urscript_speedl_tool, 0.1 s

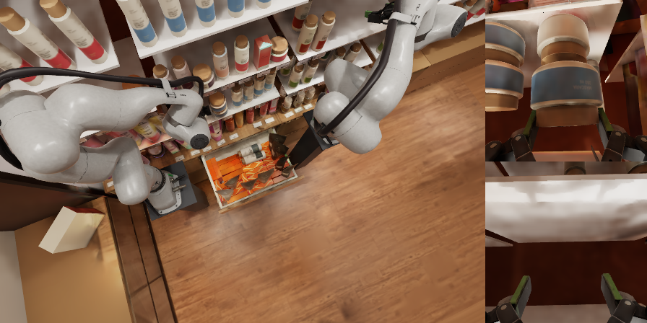R 549 727 838, -33 53 78, -92 1 -39, 91. L -239 967 514, -23 64 73, -95 0 -30, 76. Camera 1120, 0 97 25, 100 1 0

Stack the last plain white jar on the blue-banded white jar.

speedl(in_tool([0.000, 0.000, 0.000, 0.00, 0.00, 0.00]), a=5) # right
rq_move(0) # right
speedl(in_tool([0.003, -0.004, -0.001, 0.00, 0.00, 0.00]), a=5) # left
rq_move(155) # left
